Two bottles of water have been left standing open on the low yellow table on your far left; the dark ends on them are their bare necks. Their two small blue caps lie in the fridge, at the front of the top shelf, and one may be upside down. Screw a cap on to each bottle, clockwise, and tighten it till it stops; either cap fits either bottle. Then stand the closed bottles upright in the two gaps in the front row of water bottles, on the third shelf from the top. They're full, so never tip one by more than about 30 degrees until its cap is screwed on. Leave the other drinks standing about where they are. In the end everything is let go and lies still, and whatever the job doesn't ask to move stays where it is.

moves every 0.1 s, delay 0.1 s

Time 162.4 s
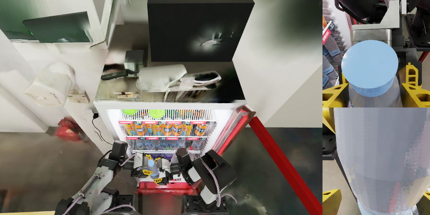C555 R488738310405532496497504600078 L488719311591541502502500400052

R497497506
R497496506
R498497504
R499499502
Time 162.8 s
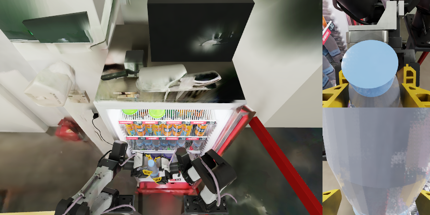C555 R488737312405532497498503600078 L488719311591541502502500400052

hold
hold
R500500500500500500460
R500500500500500500460
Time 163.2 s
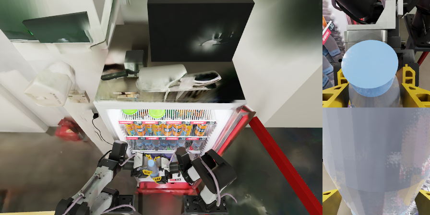C555 R487737312405532497498502600058 L488719311591541502502500400052

R500500499500500500460 L500500500500500501523
R500500499499500501460 L500500500500500501523
R500499499499500501460 L500501500500500501519
R499495497500498502460 L497512497497498504500
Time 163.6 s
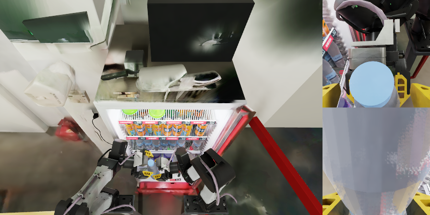C555 R488739313406534499501504600055 L489715312593537501500503400074

R499493496501497503490 L497515497497498505500
R499492496502497503490 L497515497497498505500
R499493496501497503490 L487513497497498504500
R499493497501497503490 L478510497497498503500
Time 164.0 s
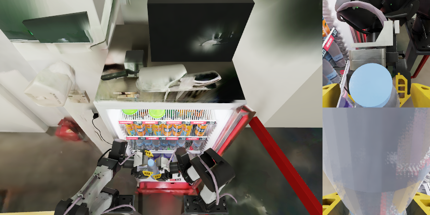C555 R488739312406534498500504600055 L488717311592540501501499400074

R499495497501498502490 L475499501499496503500
R500496499 L479485505504495503500
R500498500 L485473509505492505500
L489471509502487508500
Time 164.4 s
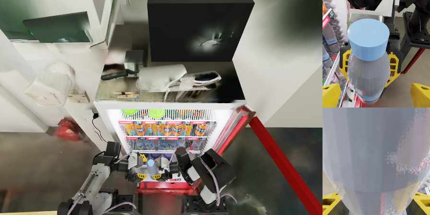C555 R487737312405531497498503600055 L480716309589546506510492401074

L490474509496483510500
L490478508490479511500
L491482507486477512500
L492483505485476512500
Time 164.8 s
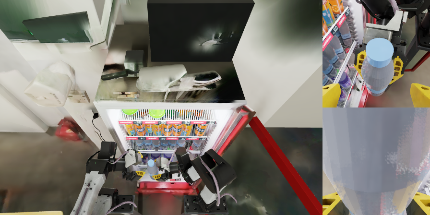C555 R487737312405531497498503600055 L478708311581556518528490404074

L491484505484475511500
L490484506485474511500
L490484507486474511500
L490486507486473511500
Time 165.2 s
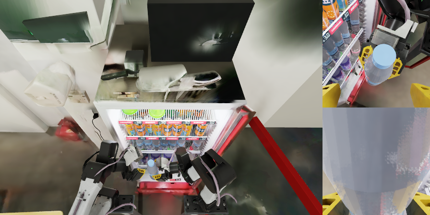C555 R487737312405531497498503600055 L476703310571566524545483412074

L490487507487472511496
L489488507487472511500
L490490508487472511494
L490491508487471511500
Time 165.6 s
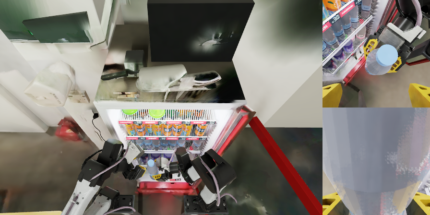C555 R487737312405531497498503600055 L475700310558577528564478427068

L492491508488472511495
L493490508489472511500
L495490508489472511495
L497492508490472511500
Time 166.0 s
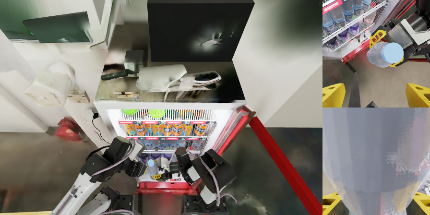C555 R487737312405531497498503600055 L475698309542587525581477445062

L500493508490472510500
L501494507491473510500
L505495507491473510494
L508497507490474510494
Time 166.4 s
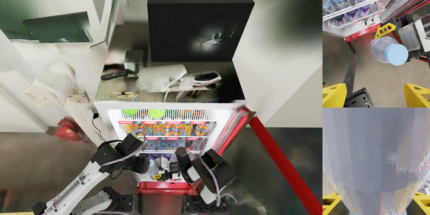C555 R487737312405531497498503600055 L477698309525595517593482467057

L511497508491474510494
L513498507491475510500
L513499507492477509500
L511499507494480507500
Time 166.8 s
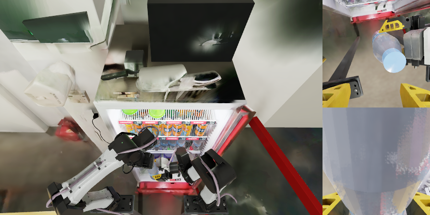C555 R487737312405532497498503600055 L482699310509599506599491493052

L510499506496484506500
L508499505498487505500
L508499505498489504500
L507499505498490504500
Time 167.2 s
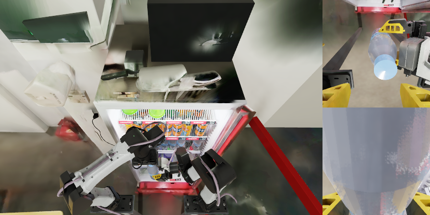C555 R487737312405532497498503600055 L485699311504600502600496505052

L508500504497491504500
L507500503498492504500
L505499502499495503500
L503497502501497501500
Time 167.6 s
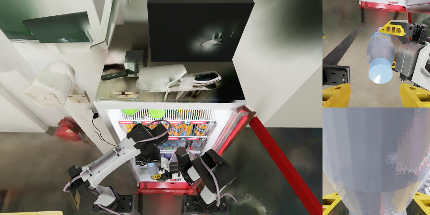C555 R487737312405532497498503600055 L486700312501600499599499511052

L502497502
L502497502
L501497501
L501498502
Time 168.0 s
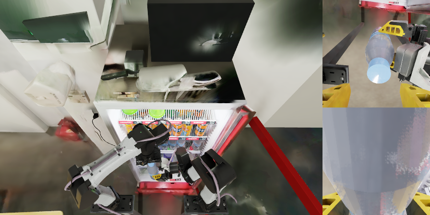C555 R487737312405532497498503600055 L487700312502600499599498512052

hold
hold
hold
hold
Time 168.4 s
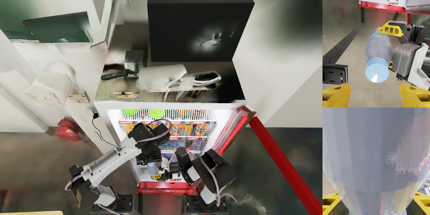C555 R487737312405532497498503600055 L487700312501600500599499512052

hold
hold
hold
hold
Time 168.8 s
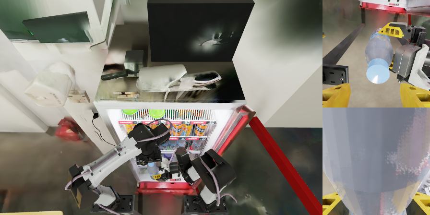C555 R487737312405532497498503600055 L487699313501600500599499512052

L501505499499500499495
L502511499498500497495
L501518498497500496494
L500524496496500496500
L498517494497500497500
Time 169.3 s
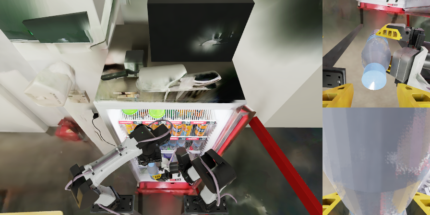C555 R487737312405532497498503600055 L488704313502600499599498512044

L496512495498500497500
L497510497499500497500
L497510497498500497500
L497509497
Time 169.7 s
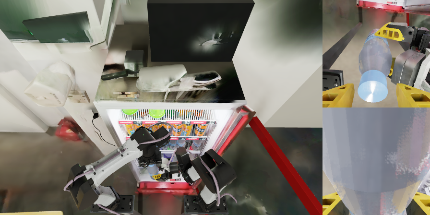C555 R487737312405532497498503600055 L488707312503600499599497512044

L496506497
L496504497
L496503498499500498495
L496503498499500498495
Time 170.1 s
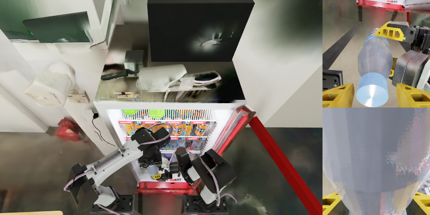C555 R487737312405532497498503600055 L488708312503600498599497512041

L496503498499500498492
L497502498499500498492
L499501499499500499492
L499500499500500500492
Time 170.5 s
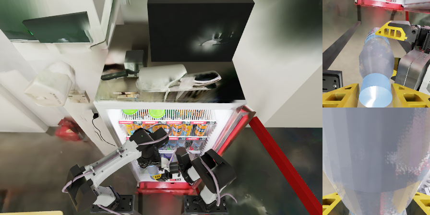C555 R487737312405532497498503600055 L488708312506600498599495512030

L498501500500500501492
L498501500500500501495
L498500500500500501495
L498502500500499501506
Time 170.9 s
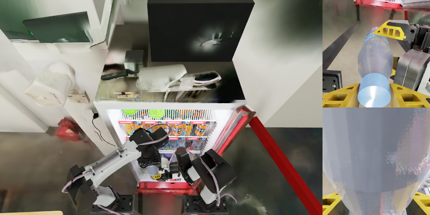C555 R487737312405532497498503600055 L488709312506600497599494512029

L499504500
L499504500502523501500
L498504500503546501500
L498503500504566501500
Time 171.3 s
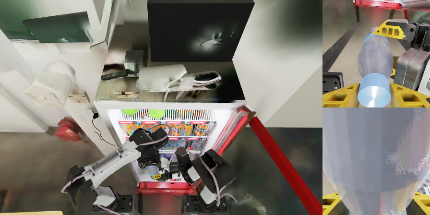C555 R488738312405532498498503600055 L488709312506600498600494496029

L499503500505575501500
R499498499 L499502500505581501500
R499498499 L499502499505584501500
R499497498 L500501499506589501500
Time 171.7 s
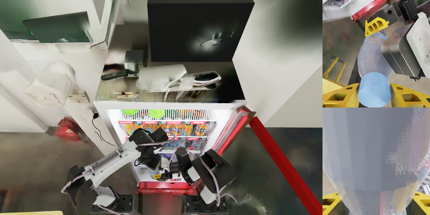C555 R488738312406533499500503600055 L487709312506600498574494433029

R499498498 L500501499506589501500
R499497498 L501501498506592501500
R499497498 L501501498506592501500
R499498498 L501501498506592501500
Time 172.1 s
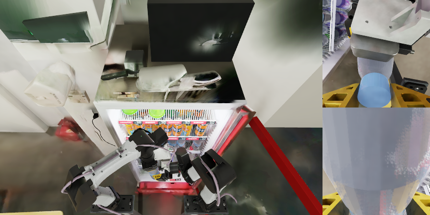C555 R488738312406533499500503600055 L486709312505600498504498400030

R499498498 L501501498506593501500
R499498498 L501501498506592501500
R499498499 L501501497506593501500
L501498497504569500500
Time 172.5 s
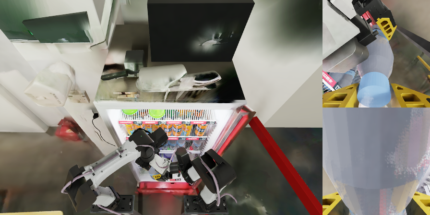C555 R488738312405532498499504600055 L485709313505600499429503429030

L501495496502545500500
L502492496501528500500
L503490496500517500500
L503490497500512500500
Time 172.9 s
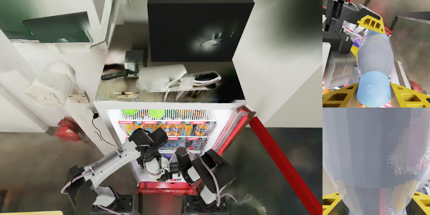C555 R487737311405531496497505600055 L485709313505600499410504456029

R500501503 L503491499500508500500
R501502504 L503493499501507500500
R501502504 L503493499501506500500
R501502504 L503493499501505500500
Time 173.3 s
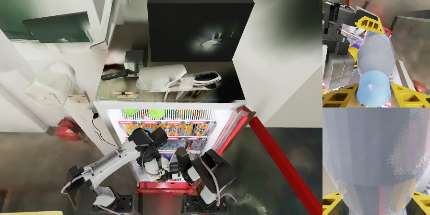C555 R487737311405530495496504600055 L485708312505600498409504458029

R501502504 L503493500501505500500
R501503504 L503494500501504500500
R501505503 L503496500500503499500
R502506501499502498490 L503497500
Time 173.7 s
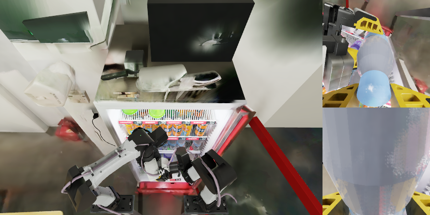C555 R487736311405530495496502600055 L485707312504600498408503461029

R502506501499502498490 L503497500
R502506501499502498490 L503498500
R502506501499502498490 L503498500
R502506501499502498490 L503498500
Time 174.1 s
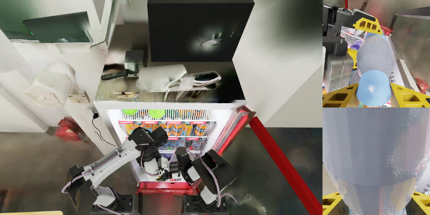C555 R487736311405529496496502600055 L485707312504600498407503462029

R502506500499502498490 L503498500
R502506500499502498490 L503498500
R502506500498502498490 L503498500
R502506500498502498490 L503498500
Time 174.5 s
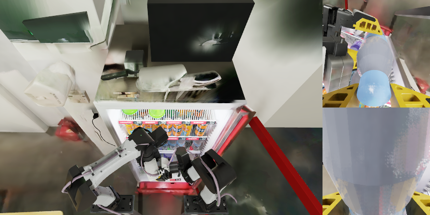C555 R487736312404529496496501600055 L485707313504600498407503462029

R502505499498501498490 L503498500
R502504499498501498490 L503498500
R502504499 L503498499
R502503499 L503498499
R501503499 L503498500
R501503499 L503498500
R501503500 L503498500
R502502500 L502498499
R501502500 L502498499
R501502500 L502498499
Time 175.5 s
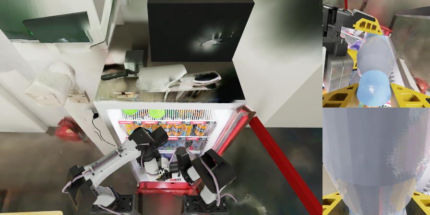C555 R487736312405529496496502600055 L485707312504600498407503462029

R501503500 L502498499
R501503500 L501498499
R501503500 L501498499
R501503501 L501498499
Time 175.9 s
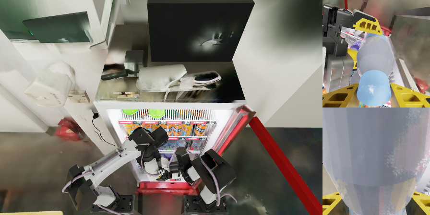C555 R487736311404529495495502600055 L485707312504600498408503462029

R502503501 L501498500
R502503501
R501503501
R501503501 L500500500501500500517
R501503501 L500501501501500500517
R500498502 L495498501500500502509
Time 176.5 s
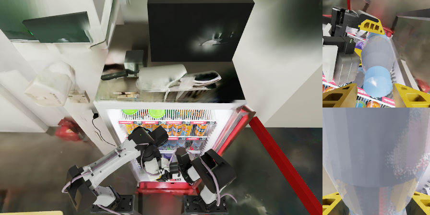C555 R489742311407537499502507600055 L488703312511599499408509463045

R493482503505496507490 L488499501499500507500
R491480500505494508490 L482499502498498508511
R492481499504494508490 L478502504498496507511
R495482500503494508490 L476509505495492502521
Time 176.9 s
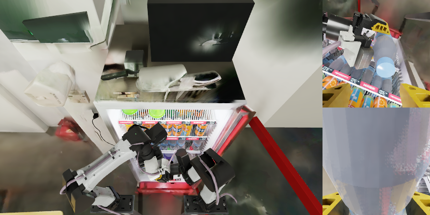C555 R489741312407537501503505600055 L488697311515599499408513463056

R498484501502495507490 L476514506494487498516
R502486503502496506490 L476519503492485495515
R507487507503497506490 L478526500489484495509
R509487508503498506490 L481531500487484495500
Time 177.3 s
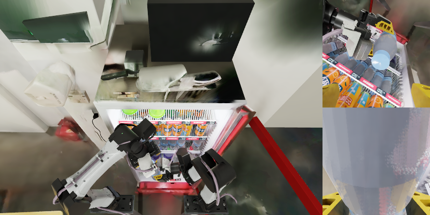C555 R490738313405532499500505600055 L484693313533595500419528449080

R509487507503497507490 L484534499485483494500
R509487506503496507490 L486536498484483493500
R509488505502496506490 L488537497483483492500
R509487505503496506490 L491539497483483492500
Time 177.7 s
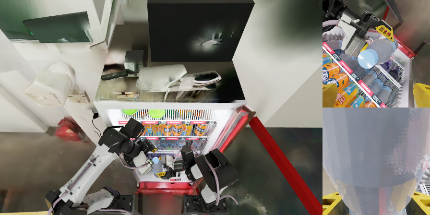C555 R494737315404529500501505600055 L483695313547588499431536437080

R509486505504496507490 L493541497482483492500
R507486504504496507490 L494542498480483492500
R505488502503495507490 L495543498479483491500
R502490500502495505490 L496543498478483490500
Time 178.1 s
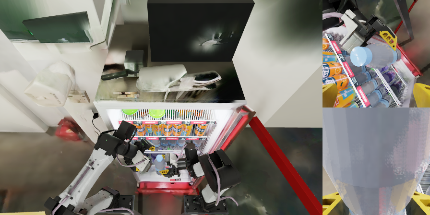C555 R497735318403525500501503600055 L485699315565576500451542424080

R500491499502496504490 L496544496477483490500
R500492498502497504490 L496544496477483490500
R500492498501497504490 L497545495476483490500
R500493498501497504490 L497545495475484489500
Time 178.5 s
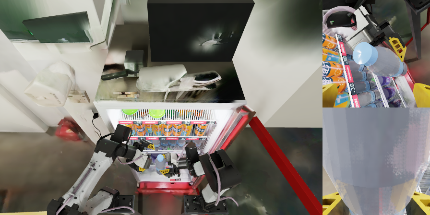C555 R497734318403524500500501600055 L487703317577564502467543416080

R500494497500497503490 L496546494473484489500
R499495498500497503490 L496546493472485489500
R499496499 L497546492471486488500
R500498501 L497545491470487488500
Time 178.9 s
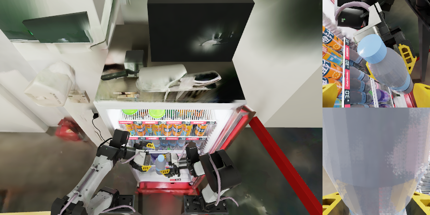C555 R497733317402522497497501600055 L489708319588547504484538409080

R500499501 L496546490467487488500
L496546488465489489500
L496548487462490489500
L500547486465492493500
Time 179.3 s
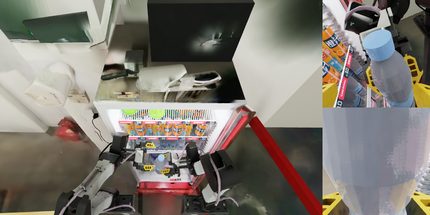C555 R497732317402521497497500600055 L492711321596529504495529404080

L503546484466493497500
L505545485470493502500
L505545485472493505500
L503544488476493507500
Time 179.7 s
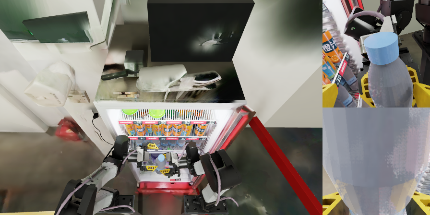C555 R497732317402521497497501600055 L496712319598519499496517402080

L501544491480492508500
L498544493483491509500
L497543494484491510500
L498542495486491510500
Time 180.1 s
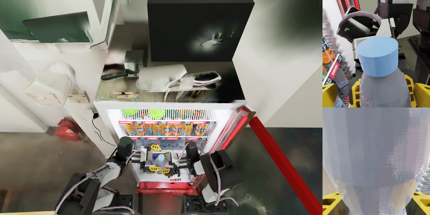C555 R497732317402521497497501600055 L499714318598519497495511401080

L499541496487491509500
L496540496488491509500
L492541496487490509500
L490540495488490509500
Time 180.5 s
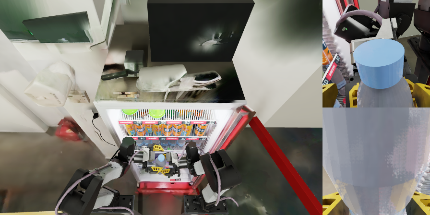C555 R497732317402521497497501600055 L501714319598519497495510401080

L489540495488491509500
L489539494488492509500
L489539495489492509500
L490532496491492508500
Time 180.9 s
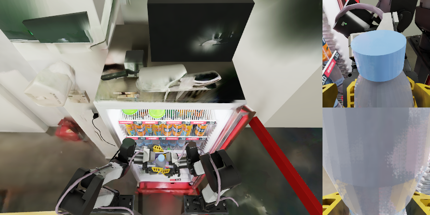C555 R497732317402521497497501600055 L501718318598521498497505400080

L492522498494494506500
L495513500497496504500
L498507500498498502500
L499504499
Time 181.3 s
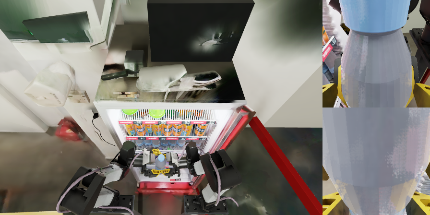C555 R497732317402521497497501600055 L499723317596526502502500400080

L499502499
hold
hold
hold
L500499499500500500460
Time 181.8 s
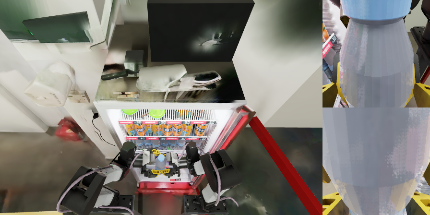C555 R497732317402521497497501600055 L499724317596527502502500400069

L500499499500500500460
L500499499500500500460
L500499501501500500460
L500499501501500500460
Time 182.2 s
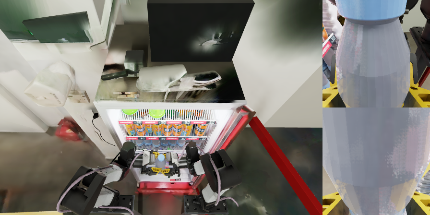C555 R497732318402521497497501600055 L499724316596527502502499400055

L500499501501500500460
R500501499500500500523
R500501499500500500523
R500501499500501499519
